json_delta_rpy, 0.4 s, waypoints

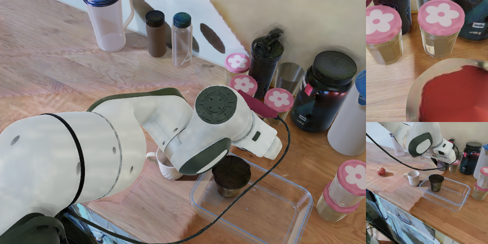R 556 -142 138, 49 -9 -87, -17 -99 0, 71. Camera 41 -239 882, 52 28 -81, 48 -88 0

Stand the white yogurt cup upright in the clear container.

{"arm": {"position": {"x": -91.1, "y": -115.7, "z": -13.3}, "rotation": {"roll": -1.6, "pitch": -10.2, "yaw": 16.1}, "grip": 0.84}}
